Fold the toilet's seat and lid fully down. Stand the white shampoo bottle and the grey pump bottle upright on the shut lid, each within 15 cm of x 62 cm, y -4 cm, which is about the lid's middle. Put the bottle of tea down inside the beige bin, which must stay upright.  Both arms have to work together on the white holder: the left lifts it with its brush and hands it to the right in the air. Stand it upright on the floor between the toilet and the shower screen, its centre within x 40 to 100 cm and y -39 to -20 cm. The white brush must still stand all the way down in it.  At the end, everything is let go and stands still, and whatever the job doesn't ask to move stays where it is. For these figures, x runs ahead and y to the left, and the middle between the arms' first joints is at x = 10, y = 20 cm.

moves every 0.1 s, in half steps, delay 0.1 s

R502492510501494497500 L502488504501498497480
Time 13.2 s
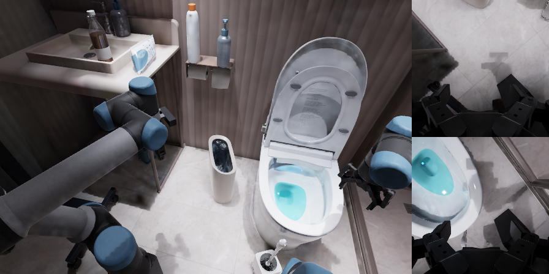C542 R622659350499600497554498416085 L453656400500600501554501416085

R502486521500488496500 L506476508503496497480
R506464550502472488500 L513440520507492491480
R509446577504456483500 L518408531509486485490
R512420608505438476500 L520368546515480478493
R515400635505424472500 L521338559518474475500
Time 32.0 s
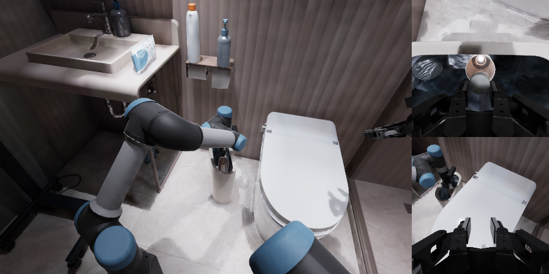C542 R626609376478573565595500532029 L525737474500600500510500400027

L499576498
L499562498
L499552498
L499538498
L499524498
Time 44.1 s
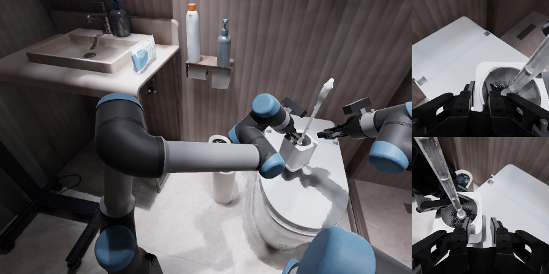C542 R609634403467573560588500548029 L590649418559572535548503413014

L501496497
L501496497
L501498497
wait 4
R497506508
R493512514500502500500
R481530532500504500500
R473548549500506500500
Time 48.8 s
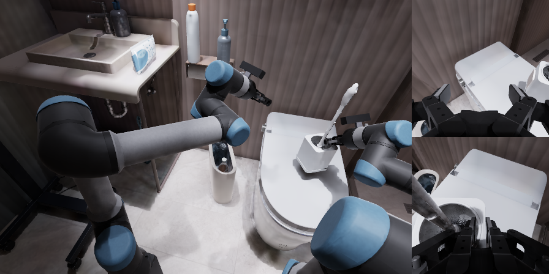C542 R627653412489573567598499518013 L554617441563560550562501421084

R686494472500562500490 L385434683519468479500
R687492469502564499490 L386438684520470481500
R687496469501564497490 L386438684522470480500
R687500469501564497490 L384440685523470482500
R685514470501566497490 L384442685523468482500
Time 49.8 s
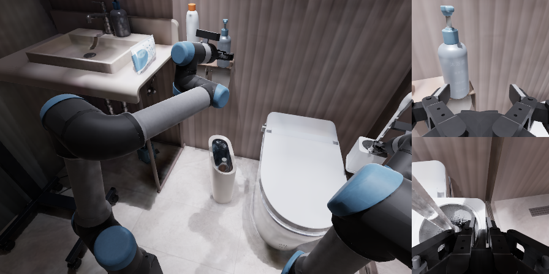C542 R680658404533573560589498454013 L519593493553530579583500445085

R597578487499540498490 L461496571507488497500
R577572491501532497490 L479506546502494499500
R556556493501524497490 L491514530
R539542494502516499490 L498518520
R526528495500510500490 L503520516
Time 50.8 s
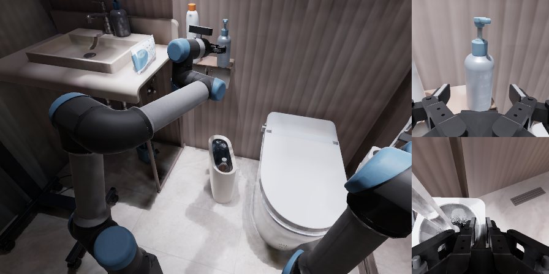C542 R696673402546574550576498435013 L513591504549526583586499450085

R506498498
R504498498
L499496498
L499496498
L499496498
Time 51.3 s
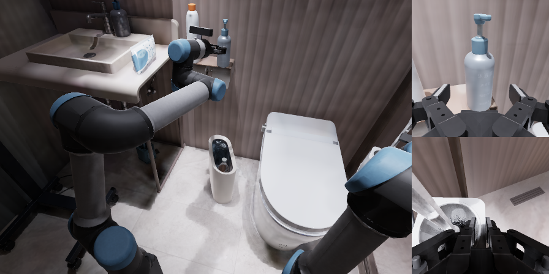C542 R696673402546573550575498434013 L513592504549526583586500450085

L499496498
L499496498
L499496498
L499496498
L504500505
L508504514
L520512537
L532522560
L543530579
L550536592
L549536588
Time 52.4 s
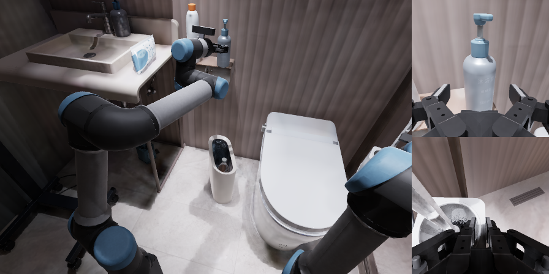C542 R696672402546573550575498434013 L516593509549526583586500450085

L546534581
L537530567
L530526555
L521522539
L514518527
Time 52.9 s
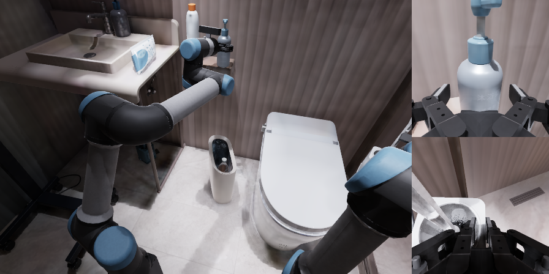C542 R696672402546573550575498434013 L522596520549525583586499450085

L509516516499500503460
L505514511499500503460
L503512507499500503460
L503512507
L502510506500498500460
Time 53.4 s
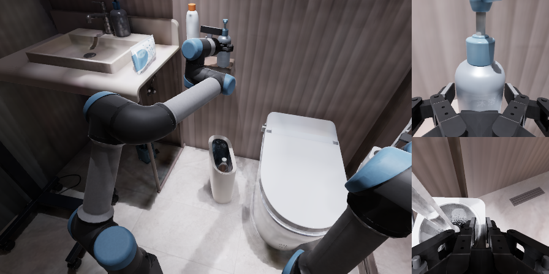C542 R696672402546573550575498434013 L524597522549526583586500449066

L502508504500498500460
L501508502500498500460
L503508501498500501460
L503508501
L504508500
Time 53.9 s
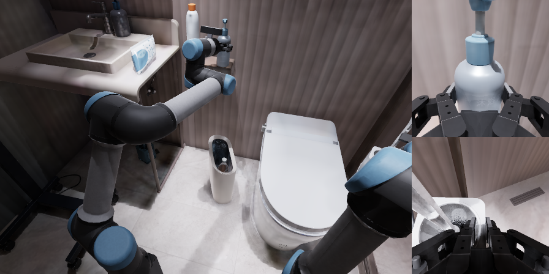C542 R696672402546573550575498434013 L523597523548525584587500450060

L504508498
L504508498
L504508498
L504508498
L504508498
R500512500 L502494499
R500526500 L500482500
R500560500 L510470489
R500594500 L519458479500504500490
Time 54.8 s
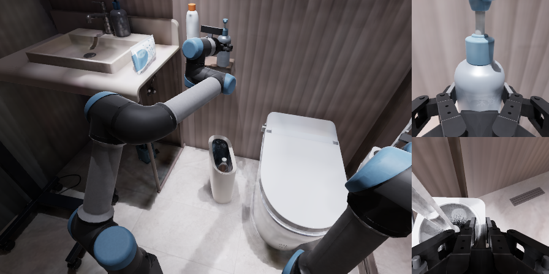C542 R696673402546573550575498434013 L524597523548526584587500450060

R500626500 L549460448502508499490
R500650500 L578462418502514499490
R500664500 L606472382504518498490
R497672499 L626484358504522498490
R497676499 L636506341506524498490
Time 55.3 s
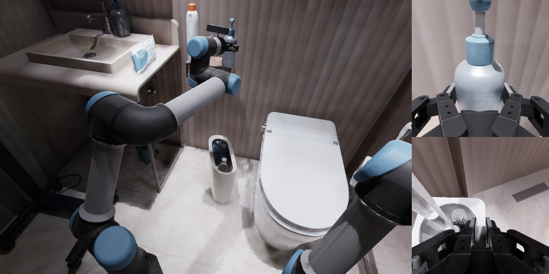C542 R697691402546573550575498434013 L532596516551528581584501446060

R497676497 L638524331506526498490
R497678497 L635544328506526498490
R497678497 L631560328506526498490
R497678497 L623576331506526498490
R497678497 L616588335506526498490
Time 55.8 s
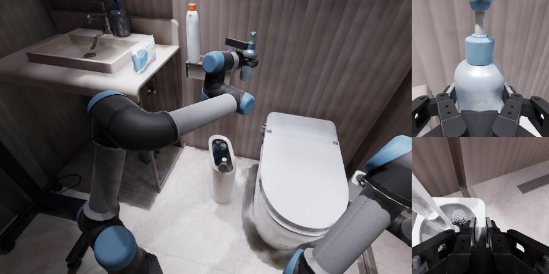C542 R697717402546573550575498434013 L553604494561527574577502436060

R497678497 L609598338505524496490
R497676497 L606604341505524496490
R497676497 L600610343505524496490
R497676497 L598614344505524496490
R497672499 L597622345503524497490
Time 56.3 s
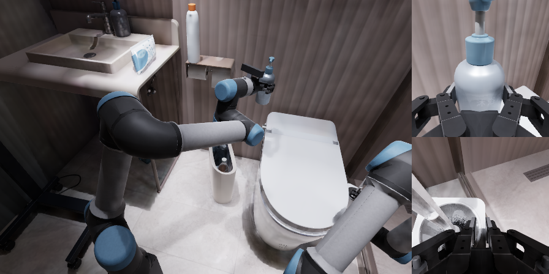C542 R697743402546573550575498434013 L571622471570526566568503427060

R497668499 L597630347504524498490
R497642499 L599634346502524499490
R497618497 L598634344502524499490
R497590497 L598628344502524499490
R497570497 L600624343504524498490
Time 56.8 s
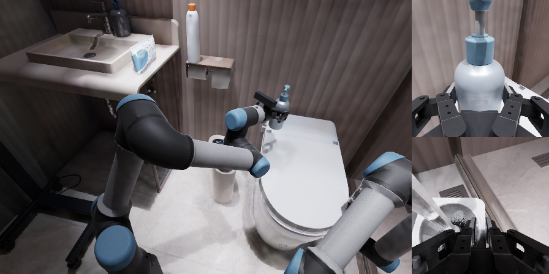C542 R696766402546573550576498434013 L586642449578525558559503419060

R499556498 L588606362504522498490
R499550498 L578590377502518499490
R499544498 L558574407502514499490
R499540498 L541560432502510499490
R499530498 L526554454501506497490
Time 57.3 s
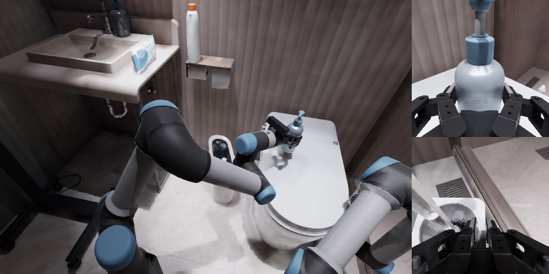C542 R696774402546573550576498434013 L598659430583525550551504414060

R499520498 L515550469
R499514498500500500514 L508546479
R499510498500500500508 L504542485
R499508498500500500508 L502528490
R499506498500500500508 L502516490
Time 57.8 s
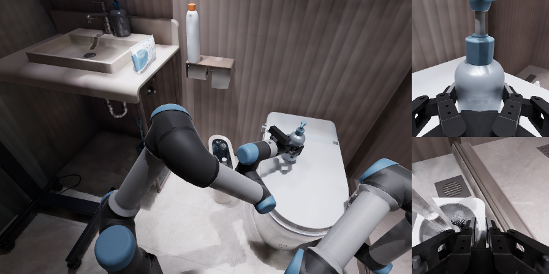C542 R696776402546573550576498434015 L601667426584524549549505413060

R499504498 L501508493499502498525
R499504498 L501502493499502498525
L501498493499502498525
L499496494499502498525
L499496494500500500520
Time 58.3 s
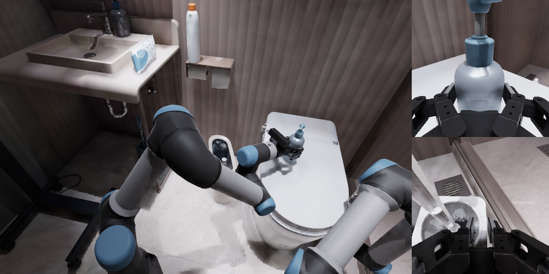C542 R696777402546573550576498434021 L601669426584524548549504413072

L500496496500500500506
L500496496
L499494498
L500494500
L500492500
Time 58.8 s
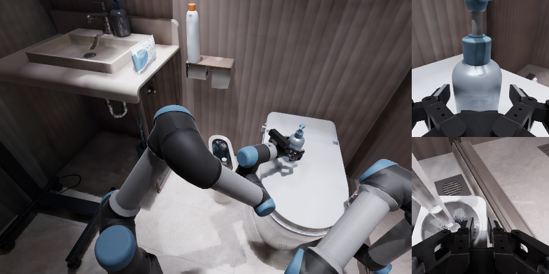C542 R696777402546573550576498435021 L601669425584524548549504413085

L500492500
L500492500
L500494500
L501496502
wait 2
R497486497 L489496496
R492474492 L477492488
R487454486 L450482474
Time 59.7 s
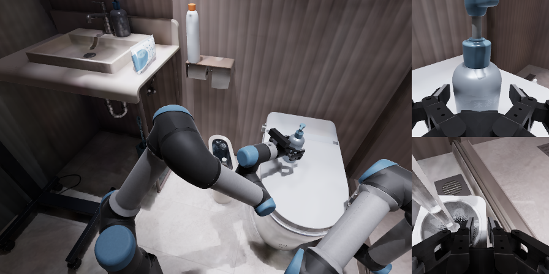C542 R696777402546573550576498435021 L601668425584524548549504413085

R483436481 L426474460
R479424476 L405462467
R478416475 L390452478500496500500
R481404467 L377434518500490500500
R486396462 L369420554498484501500
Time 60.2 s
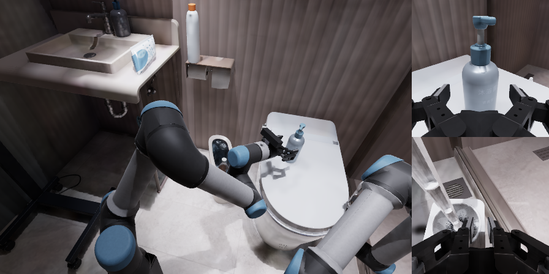C542 R694768399546573550576498434021 L590664421584524548549504413085

R492380456 L360410589497478499500
R496366451 L354402611497476499500
R500340461 L350398621497474499500
R500318470 L349396629498474501500
R500298480 L349394629498474501500
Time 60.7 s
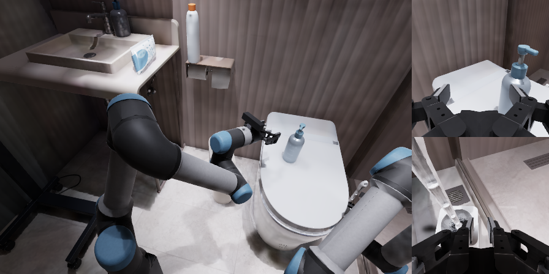C542 R693750393546573550576498434021 L570649433579524557558504418085

R500286489 L347394631498474501500
R497278493 L347392631497474499500
R496276495 L347392631497474499500
R492274497495500504500 L347390631497472499500
R488274498492500508500 L347390631497472499500
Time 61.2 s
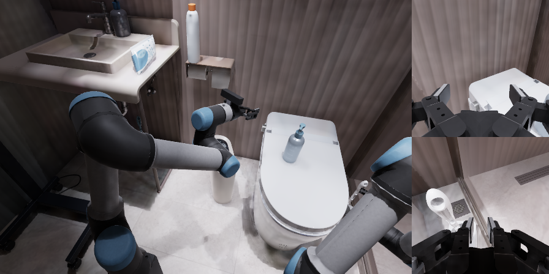C542 R693718391546573550576498434021 L548633453571525567568503427085

R480274500484500518500 L347390631497472499500
R473274503477500523500 L347390629497472499500
R468288503474500526500 L345390630500474500500
R465302504472500527500 L345390630500474500500
R468340503477500523500 L345390630500474500500
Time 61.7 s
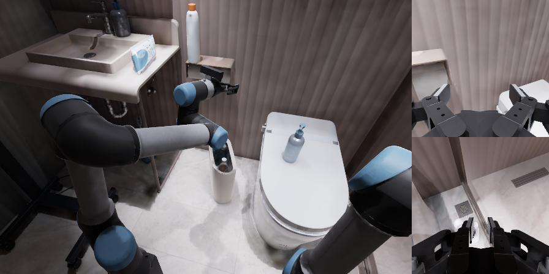C542 R691686392539581543576499435021 L525617473560525576578502437085

R474374500482500519500 L345390630497474499500
R480416500488500512500 L345390630497474499500
R487448501494500507500 L345392630497472499500
R492472501 L347396631497472499500
R494484502 L347402631497472499500
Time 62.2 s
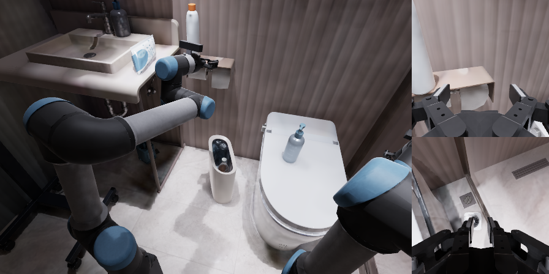C542 R688669391531588536576500435021 L502598491550525583586501448085

R496492502 L358412625496474500500
R497494503 L367422616496478500500
R499496503 L395442595496482502500
R499496503 L418460577496486502500
L447482553498490501500
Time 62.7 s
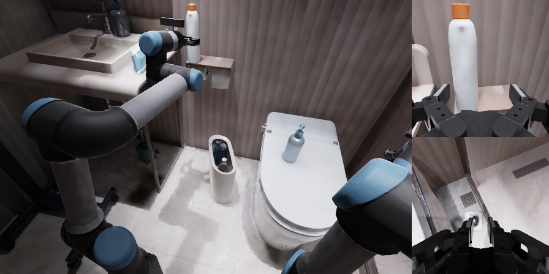C542 R687667392530588536576500435021 L482583508539525589591500459085

L468498536498494501500
L484508524
L493514518
L497518514
L499520513
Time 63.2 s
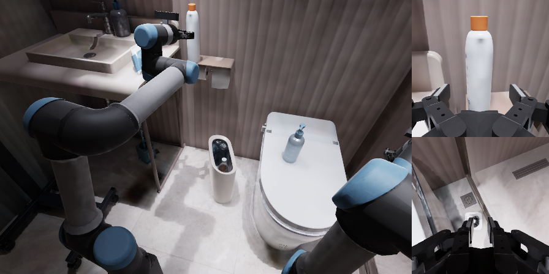C542 R687667392531588536576500435021 L477579512537524590593500462085

L498518512
L499514509
L500510504
L501504502
hold
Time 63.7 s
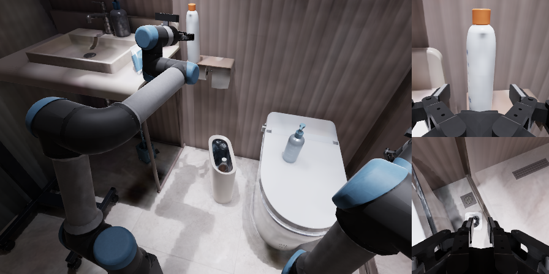C542 R687667392531588536576500435021 L477582514536526590593500463085

hold
L501496497
L501496497
L501496497
L501496497
L501496497
L501496497
L501496497
L505500507
L509502516
L521510543
L530520570
L540530594
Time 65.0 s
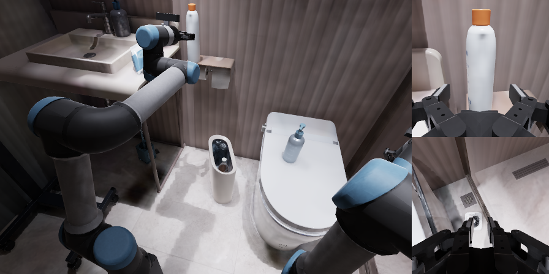C542 R687667392531588536576500435021 L478582515536525590593500463085

L547536608
L543538604
L539536596
L531532578
L525528563
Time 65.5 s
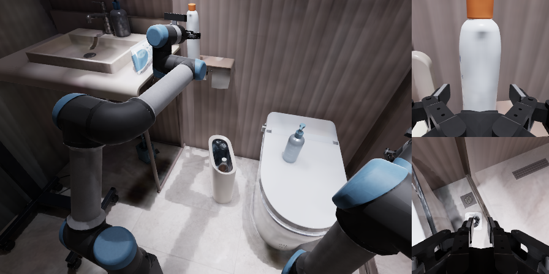C542 R687667392531588536576500435021 L484585529536525590593500463085

L517522545
L511518530
L506514519498500501460
L504514514498500501460
L502512510498500501460
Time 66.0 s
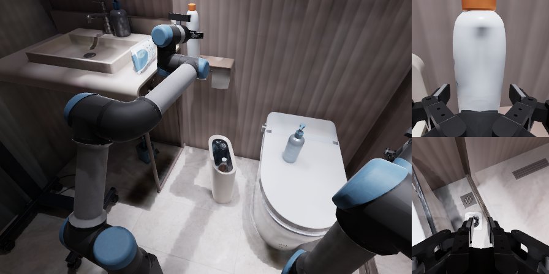C542 R687667392531588536576500435021 L486587535536525590593500463085

L501510506
L500508504498500501460
L499506503498500501460
L498506501498500501460
L498506501500500500460
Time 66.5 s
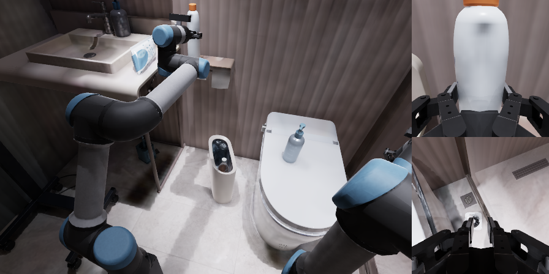C542 R687667392531588536576500435021 L487587536536526590593500462058

L498506501
L498506501
L498506501
L497506499
L498506501
L498506501
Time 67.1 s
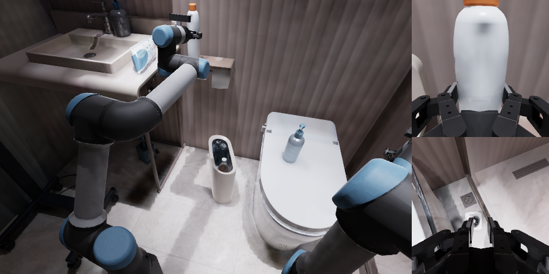C542 R687667392531588536576500435021 L487587536537525590593500462058

L498506501
L498506501
L498492501
L498480501
L507468486498502501490
L516456471
L538456431500508500490
L560454396502514499490
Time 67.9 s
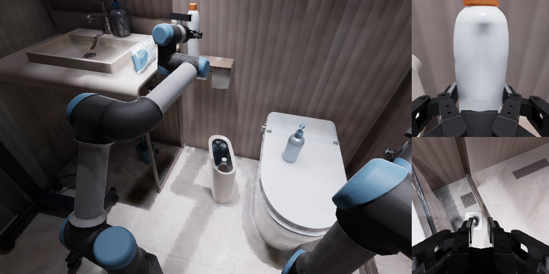C542 R687667392531588536576500435021 L487587536537527589592500462058

L582458356504518498490
L598462329506522499490
L611474313506524499490
L618486303506526499490
L620502304506528498490
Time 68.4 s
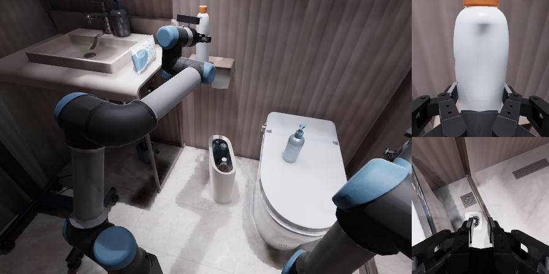C542 R687667392531588536576500435021 L500587517544528585589501454058

L623516305506528498490
L623530310507528497490
L622540312507528497490
L621550317507528497490
L619558322506528498490
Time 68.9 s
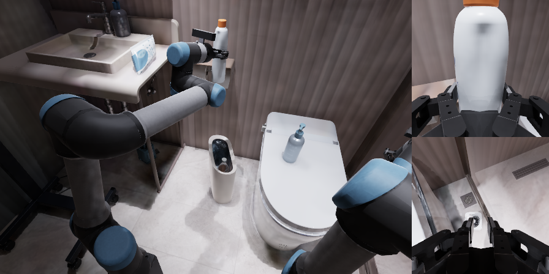C542 R687667392531588536576500435021 L519594491556528578581502442058

L619566327506528498490
L618572329505526496490
L615578333505526496490
L616582335505526496490
L615586337505526496490
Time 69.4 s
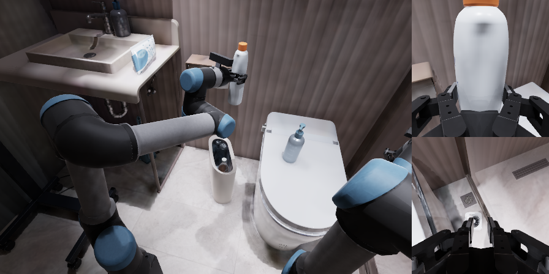C542 R687667392531588536576500435021 L538609466566528570572503431058

L613588338505528496490
L611590339505528496490
L611594339505528496490
L614598340505526496490
L614602340503526497490
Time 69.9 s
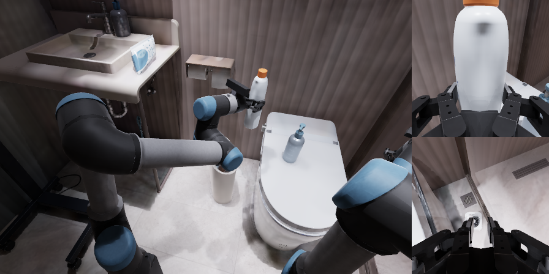C542 R687667392531588536576500435021 L556625443575527560562503421058

L615600337503526497490
L614600335503526497490
L610594335503526497490
L608588336503526497490
L592576356501522497490
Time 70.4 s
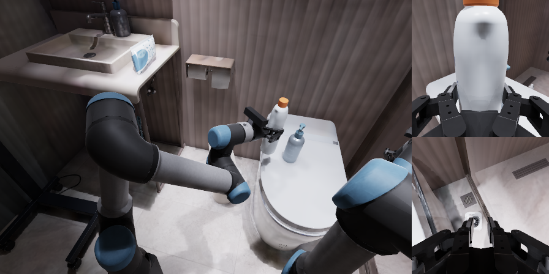C542 R687667392531588536576500435021 L573642419583526550550504414058

L578566373501520497490
L558556403501514497490
L542548430501510497490
L527544451500508496490
L519542468500504496490
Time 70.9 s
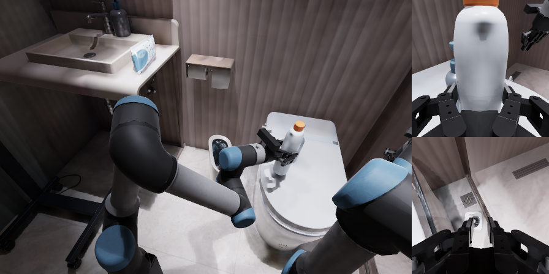C542 R687667392531588536576500435021 L584653402587526542542505409058

L510538478
L507534486
L504522489
L501510493
L501502493499502498527
